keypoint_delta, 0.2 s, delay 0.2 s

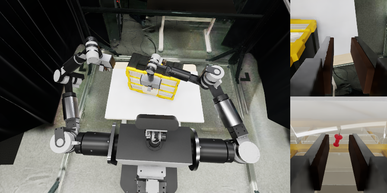R 46 1053 616, 4 99 15, -96 0 28, 18. L -251 857 650, 5 99 16, -96 0 28, 16. Camera 1209, 0 89 46, 100 0 0

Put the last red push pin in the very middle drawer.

R499493499505501499496501502 L500500500504500499496500502
